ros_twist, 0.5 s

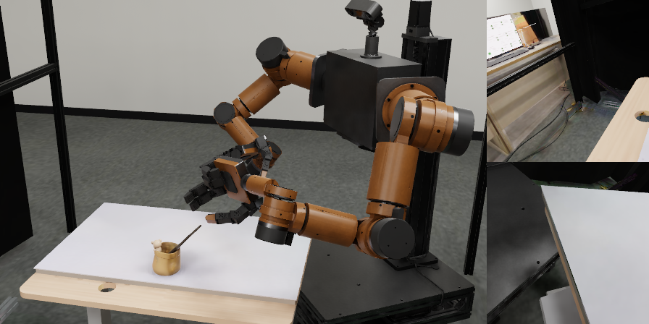R 318 -57 159, -21 75 -63, -98 -12 19, 66, tips -96 -70 152, -115 -139 154, -91 -158 152, -37 -90 42, -19 -109 35. L 577 206 199, 82 15 -55, 41 -83 38, 62, tips -97 72 151, -111 136 154, -87 154 152, -37 91 42, -19 109 35. Camera 980 1681 905, -32 -88 -34, -94 34 0

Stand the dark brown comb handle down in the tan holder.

right_twist: {linear: {x: 0.000, y: 0.000, z: 0.000}, angular: {x: 0.00, y: 0.00, z: 0.00}}
right_gripper: {position: 0.065}
right_thumb: {thumb_x: 0.000, thumb_y: 0.000, thumb_z: 0.000}
right_index: {index_x: 0.000, index_y: 0.000, index_z: 0.000}
right_middle: {middle_x: 0.000, middle_y: 0.000, middle_z: 0.000}
right_ring: {ring_x: 0.000, ring_y: 0.000, ring_z: 0.000}
right_little: {little_x: 0.000, little_y: 0.000, little_z: 0.000}
left_twist: {linear: {x: -0.041, y: 0.032, z: 0.028}, angular: {x: 0.00, y: 0.00, z: 0.00}}
left_gripper: {position: 0.062}
left_thumb: {thumb_x: 0.000, thumb_y: 0.000, thumb_z: 0.000}
left_index: {index_x: 0.000, index_y: 0.000, index_z: 0.000}
left_middle: {middle_x: 0.000, middle_y: 0.000, middle_z: 0.000}
left_ring: {ring_x: 0.000, ring_y: 0.000, ring_z: 0.000}
left_little: {little_x: 0.000, little_y: 0.000, little_z: 0.000}
